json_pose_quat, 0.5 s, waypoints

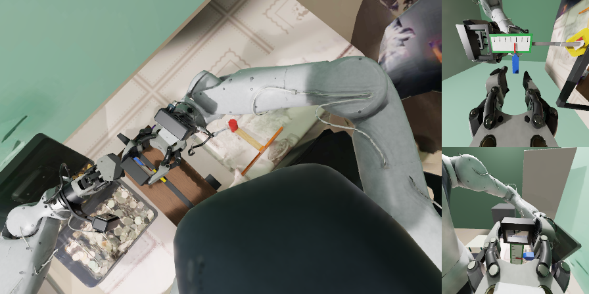R 292 164 432, -51 81 27, 85 53 1, 65. L 333 215 339, 22 -97 12, 3 -12 -99, 29. Camera 190 20 1054, 15 -5 -99, -32 -95 0
{"right": {"position": [0.292, 0.164, 0.432], "rotation": [0.695, -0.289, -0.532, -0.389], "gripper": 0.065}, "left": {"position": [0.333, 0.215, 0.339], "rotation": [0.084, -0.071, 0.658, -0.745], "gripper": 0.029}}

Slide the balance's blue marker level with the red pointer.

{"right": {"gripper": 0.025}, "left": {"position": [0.331, 0.225, 0.338], "rotation": [0.084, -0.072, 0.658, -0.745], "gripper": 0.030}}
